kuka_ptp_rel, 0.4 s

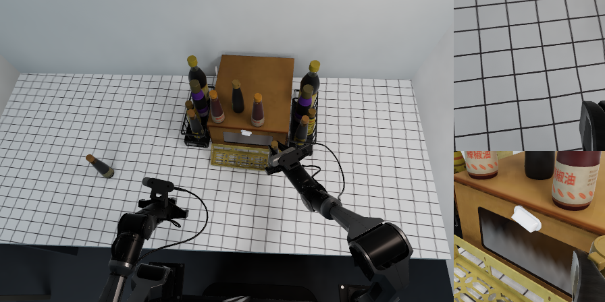R joints 33 105 -51 -1 -37 3, 427 -27 163, 82 53 -24, 54 -84 -1, 23. L joints -7 50 -37 -5 50 7, 214 273 179, 52 -8 -85, -15 -99 0, 0. Camera -6 2 1029, 42 13 -90, 11 -99 -10

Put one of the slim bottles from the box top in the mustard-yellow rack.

R: PTP_REL {A1 0.14, A2 0.11, A3 0.03, A4 0.49, A5 -0.08, A6 -0.31}
R: GRIP(0.0)
